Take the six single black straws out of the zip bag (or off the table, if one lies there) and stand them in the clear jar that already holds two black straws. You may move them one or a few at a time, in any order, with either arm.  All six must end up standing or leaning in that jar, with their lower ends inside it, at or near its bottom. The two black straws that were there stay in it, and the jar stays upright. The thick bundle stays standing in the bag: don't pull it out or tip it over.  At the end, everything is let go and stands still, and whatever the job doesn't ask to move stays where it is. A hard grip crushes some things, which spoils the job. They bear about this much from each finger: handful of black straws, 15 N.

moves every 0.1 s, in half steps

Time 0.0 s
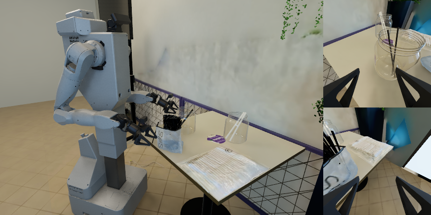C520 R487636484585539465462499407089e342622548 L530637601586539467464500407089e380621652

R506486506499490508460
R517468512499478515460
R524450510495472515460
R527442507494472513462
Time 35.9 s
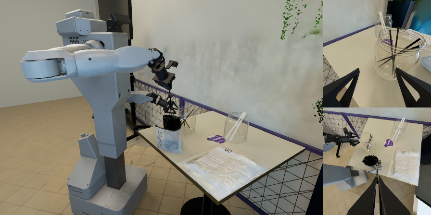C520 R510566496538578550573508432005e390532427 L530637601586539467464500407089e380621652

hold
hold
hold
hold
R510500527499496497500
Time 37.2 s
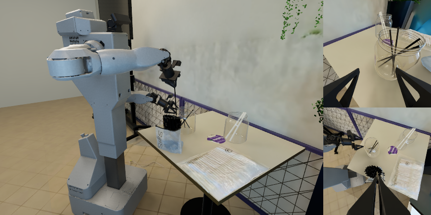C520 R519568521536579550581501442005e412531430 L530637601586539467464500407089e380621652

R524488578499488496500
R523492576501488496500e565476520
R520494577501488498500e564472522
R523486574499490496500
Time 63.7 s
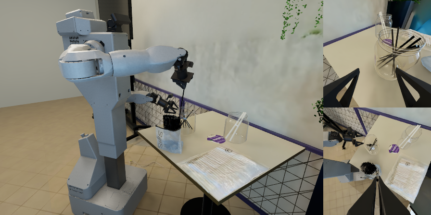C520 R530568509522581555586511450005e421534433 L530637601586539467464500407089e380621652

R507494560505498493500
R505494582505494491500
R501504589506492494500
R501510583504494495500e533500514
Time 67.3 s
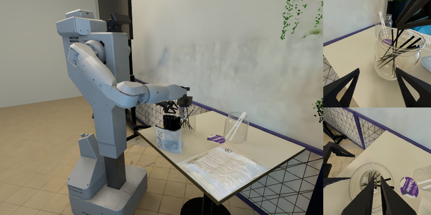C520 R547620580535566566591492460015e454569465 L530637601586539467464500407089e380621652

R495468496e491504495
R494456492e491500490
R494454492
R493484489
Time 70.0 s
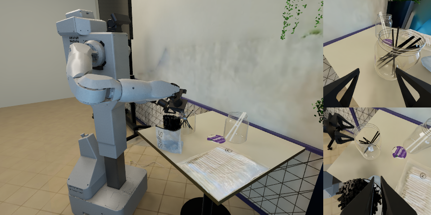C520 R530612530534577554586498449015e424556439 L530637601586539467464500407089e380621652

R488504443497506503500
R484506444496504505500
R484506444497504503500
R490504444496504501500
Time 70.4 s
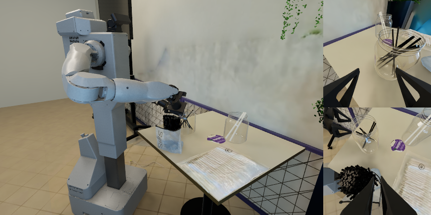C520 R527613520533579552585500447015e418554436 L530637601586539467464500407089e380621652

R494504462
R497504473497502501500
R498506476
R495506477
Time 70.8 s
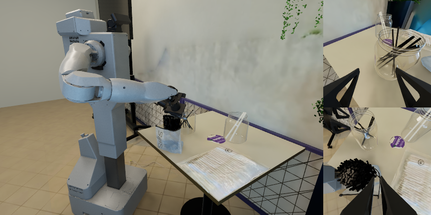C520 R526614516532579552584501446015e415553435 L530637601586539467464500407089e380621652

R498506476496502501500
R498506476
R499506478
R498506480
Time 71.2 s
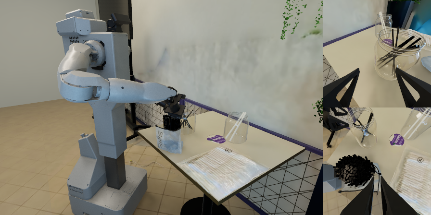C520 R525615513532580550584501445015e414552434 L530637601586539467464500407089e380621652

R497508478
R501504484
R501502490
R501502496
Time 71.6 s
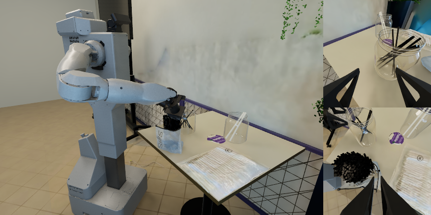C520 R525615511532580550584501445015e413552434 L530637601586539467464500407089e380621652

R501500496
R501502496
R501502496
R501502496
R501502496
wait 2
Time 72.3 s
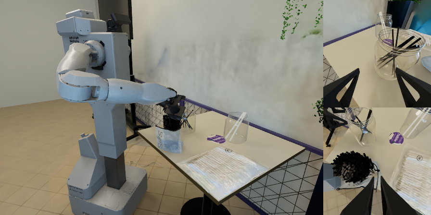C520 R525616511532581550584500445015e413552434 L530637601586539467464500407089e380621652

R505518504504502508500
R507534509509502516500
R512536519509500516500
R513528536509500511500
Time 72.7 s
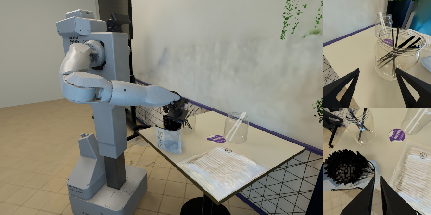C520 R527620510528581551583506444015e416553435 L530637601586539467464500407089e380621652

R509516535506500506500
R506506525505500504500
R502500513503500503492
R499500508503502503492e499512504
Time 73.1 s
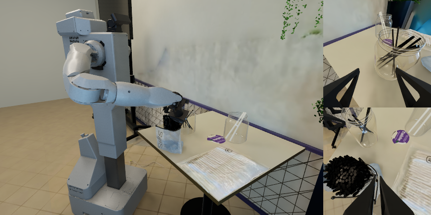C520 R528622514526581553584509446008e420555437 L530637601586539467464500407089e380621652

R501500504e497512503
R497504503
hold
hold
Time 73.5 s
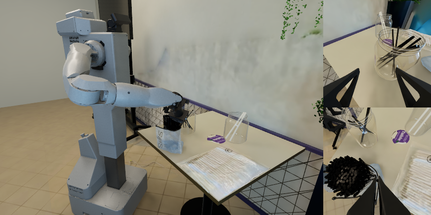C520 R528622515526581553583510445005e419556437 L530637601586539467464500407089e380621652

R501474503
R502448501
R505424498502498501500
R511398498
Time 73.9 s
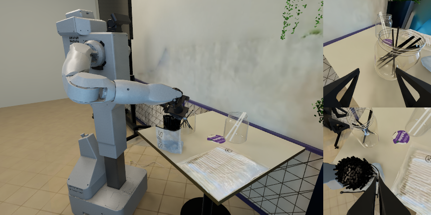C520 R528614514524581553583511446005e419553436 L530637601586539467464500407089e380621652

R513384498503498497500
R509382499503496499500
R507382498
R511380498503496499500
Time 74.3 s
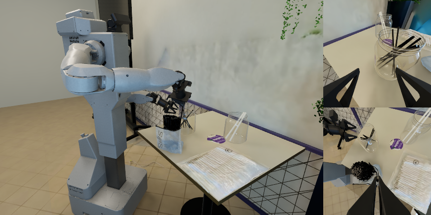C520 R530592513523581554585511448005e420544434 L530637601586539467464500407089e380621652

R511380499503494499500
R511382498
R509398499501498498500
R509414499503496499500
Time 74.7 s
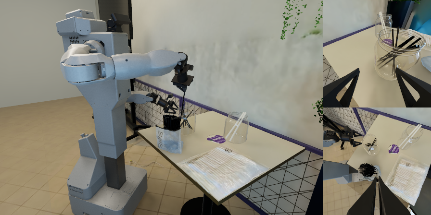C520 R531570512522580555586510451005e422536434 L530637601586539467464500407089e380621652

R504452501
R504484501e503482499
R500500506e500490500
R497500508
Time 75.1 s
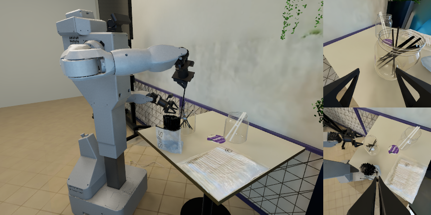C520 R531567511521581555587511451005e423532434 L530637601586539467464500407089e380621652

R499494508
R501494509
R500496506
R499496508
R499496508
R500496506
R500496506
R499496508
R499496508
R507494536503500497500
R511494567504498495500
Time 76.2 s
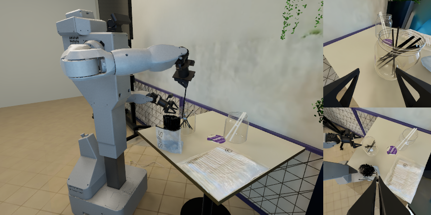C520 R533566513525580554586507450005e424533434 L530637601586539467464500407089e380621652

R502496560503496499500
R499502565504494499500
R506500570503496497500e533486514
R509502577503496497500e538482518
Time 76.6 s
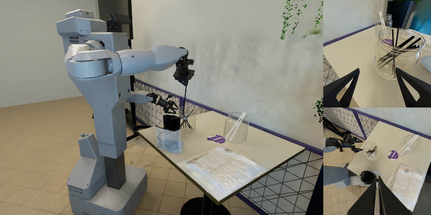C520 R534568524525580555587507451005e430533437 L530637601586539467464500407089e380621652

R509490584502494494500
R510478592503492492500
R508488587502494494500
R508496585503496497500e548484527
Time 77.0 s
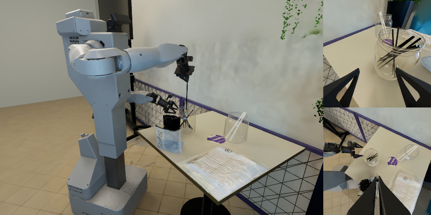C520 R538565539528578556589501454005e438532441 L530637601586539467464500407089e380621652

R506500587503494497500e548478527
R505498582501494496500
R511480584503494492500
R508486585504494495500
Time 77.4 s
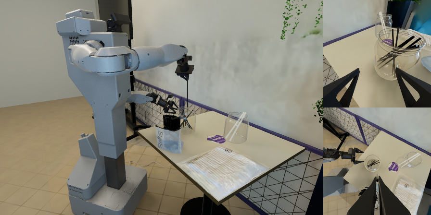C520 R540564554530576557590497456005e447530447 L530637601586539467464500407089e380621652

R507498585503496497500e547478535
R507506585503496497500e548474538
R506510580499494496500
R514496581503496492500
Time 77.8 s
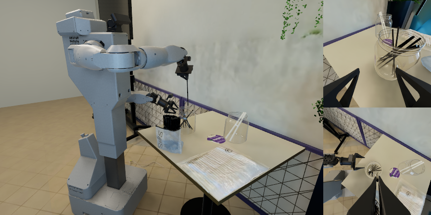C520 R542567569532576557591494458005e456529454 L530637601586539467464500407089e380621652

R509528565
R506556549504496499500e526520528
R505576535e521528524
R506578519
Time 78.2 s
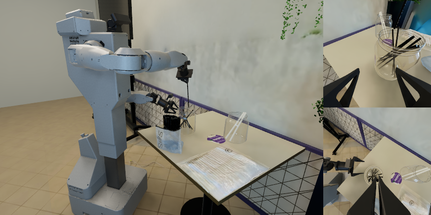C520 R544577578531574559591493460005e461532459 L530637601586539467464500407089e380621652

R508570513
R510574508
R506550508
R503554510e502548511
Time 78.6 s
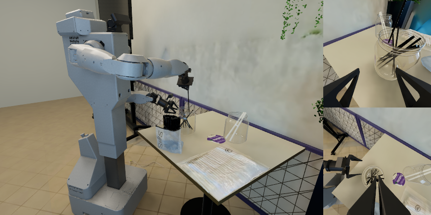C520 R546589578532574559591493460005e462539461 L530637601586539467464500407089e380621652

R507562509e501560515
R507578509
R497562508
R499556510
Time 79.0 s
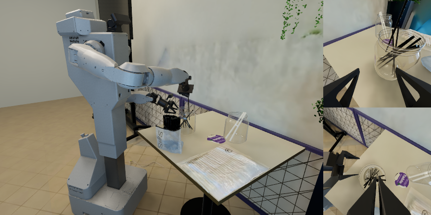C520 R546602579531574559591494459005e461549463 L530637601586539467464500407089e380621652

R507558509e498556518
R511568510e497568522
R501556509
R493570508
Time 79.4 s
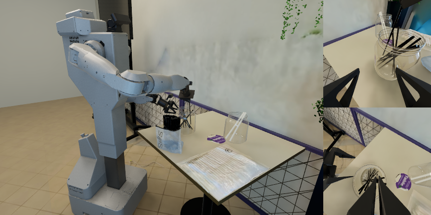C520 R548612580532574559591493459005e461557466 L530637601586539467464500407089e380621652

R504562508
R507540511e495546520
R504522508e493542514
R500516506
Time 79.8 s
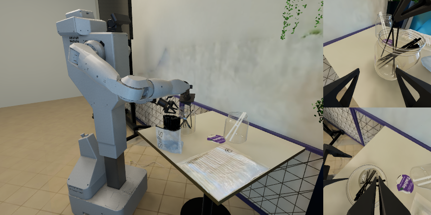C520 R550617580533573560591492459005e460563468 L530637601586539467464500407089e380621652

R492524506499500502519
R499516504497500501519
R499486504498498499511
R497462501e497500497
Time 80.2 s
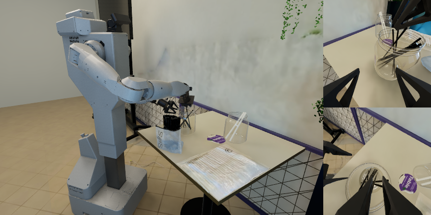C520 R549620581532574559591493459023e460565468 L530637601586539467464500407089e380621652

R494452498e494498492
R496446501
R496474494
R497492497
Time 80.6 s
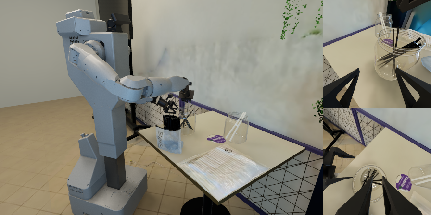C520 R549611581533574559591491460023e459563467 L530637601586539467464500407089e380621652

R497498501
R497498503
R497500503
R497500503
R497500503
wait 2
R494484494502500501527
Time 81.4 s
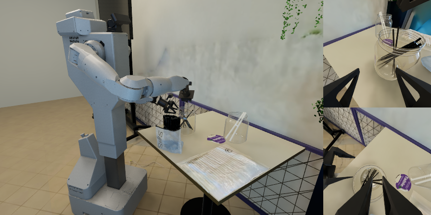C520 R549611581533574559591492460029e459563467 L530637601586539467464500407089e380621652

R490470486502500501527
R485454471501502503515
R488436460
R492438463
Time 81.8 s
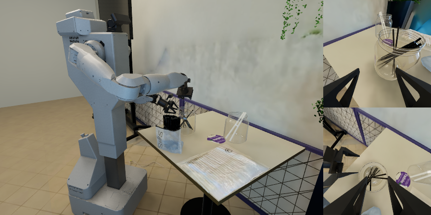C520 R545603576532574559591493460050e457560462 L530637601586539467464500407089e380621652

R491452470e490454469
R495476483e496466482
R498490493
R505492498
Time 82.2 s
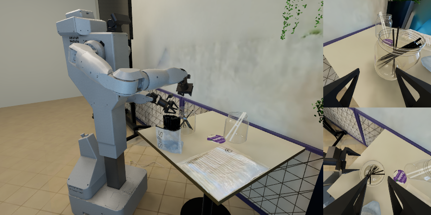C520 R544597573532574559591493460050e456554459 L530637601586539467464500407089e380621652

hold
hold
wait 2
L488496504
L476494509
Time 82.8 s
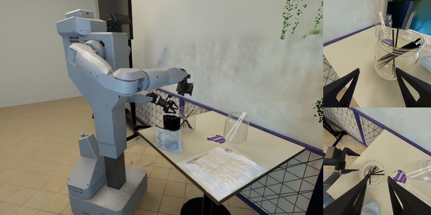C520 R544597573532574559591493460050e456554459 L529636601586539467464500407089e379621652

L471496511
L480500508
L485498506
L487498506e491492520
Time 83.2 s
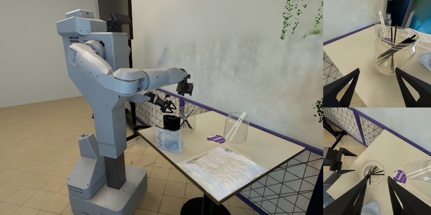C520 R544597573532574559591493459050e456554459 L525636602586540467464499407089e375618654

L487494506e492490523
L485498507
L483498505
L486496504
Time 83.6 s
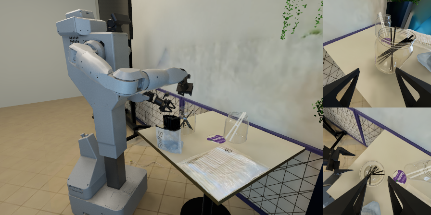C520 R544597573532574559591493459050e456554459 L523635603586540467464500407089e373617656

L490498503
hold
hold
hold
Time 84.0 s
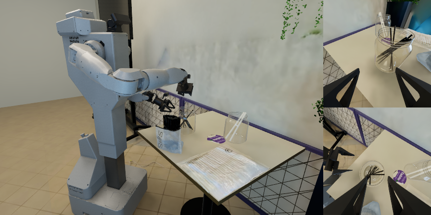C520 R544597573532574559591493459050e456554459 L522635604586540467464500407089e372616657

hold
hold
hold
hold
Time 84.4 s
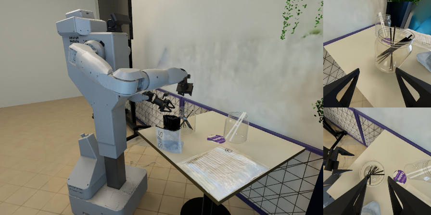C520 R544597573532574559591493459050e456554459 L522635604586540467464500407089e372616657

hold
hold
hold
hold
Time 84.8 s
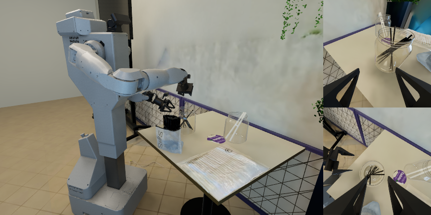C520 R544597573532574559591493459050e456554459 L522635604586540467464500407089e372616657

hold
hold
hold
hold
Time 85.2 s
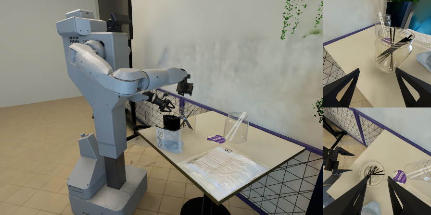C520 R544597573532574559591493459050e456554459 L522635604586540467464500407089e372616657

done
